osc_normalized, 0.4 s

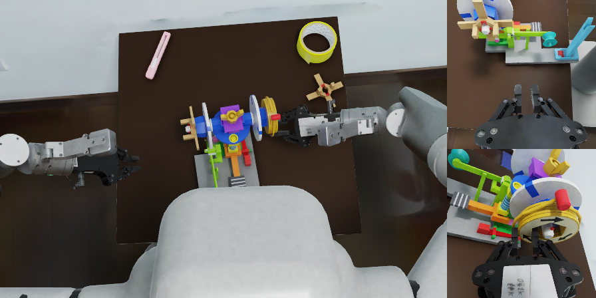R 393 -109 143, 5 95 -31, 87 11 48, 17. L 308 201 192, 9 -78 -62, -99 -12 0, 13. Camera 10 23 1291, 28 -1 -96, -3 -100 0

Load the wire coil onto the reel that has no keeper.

[-0.008, 0.055, 0.002, -0.001, 0.000, 0.000, 0.90, 0.000, 0.000, 0.000, 0.000, 0.000, 0.000, 0.62]
